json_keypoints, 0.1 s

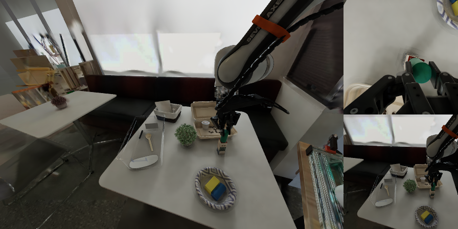R 406 -36 145, -23 15 -96, 58 81 -1, 28. Camera 334 401 518, 56 -62 -56, -77 -63 -7
{"arm": {"points": [432.8, -54.1, 259.9, 391.5, -55.5, 144.7, 419.6, -16.0, 144.3]}}

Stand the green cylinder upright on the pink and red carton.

{"arm": {"points": [432.8, -54.1, 259.9, 379.9, -71.8, 144.8, 431.2, 0.3, 144.2]}}
